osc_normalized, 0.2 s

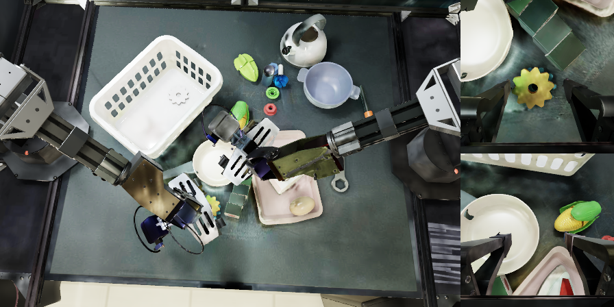R -6 8 61, 45 39 -81, 80 -57 17, 64. L -148 57 25, 13 -24 -96, -84 -54 2, 64. Camera -285 5 848, 31 1 -95, 5 -100 0

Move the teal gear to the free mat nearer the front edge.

[0.000, 0.000, 0.000, 0.000, 0.000, 0.000, -0.98, -0.001, -0.005, 0.005, 0.000, 0.000, 0.000, -1.00]
